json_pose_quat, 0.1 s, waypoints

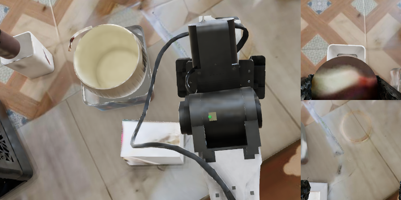R 374 -193 297, 56 -1 -83, 0 -100 1, 93. L 484 343 270, 56 18 -81, 32 -95 1, 66. Camera 146 -198 861, 28 21 -93, 6 -98 -20
{"right": {"position": [0.374, -0.193, 0.297], "rotation": [0.004, 0.956, 0.001, 0.294], "gripper": 0.093}, "left": {"position": [0.484, 0.343, 0.270], "rotation": [0.044, -0.939, -0.157, -0.304], "gripper": 0.066}}

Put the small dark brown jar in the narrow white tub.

{"right": {"position": [0.375, -0.193, 0.297], "rotation": [0.007, 0.956, 0.000, 0.294], "gripper": 0.094}, "left": {"position": [0.492, 0.350, 0.263], "rotation": [0.041, -0.941, -0.152, -0.301], "gripper": 0.025}}
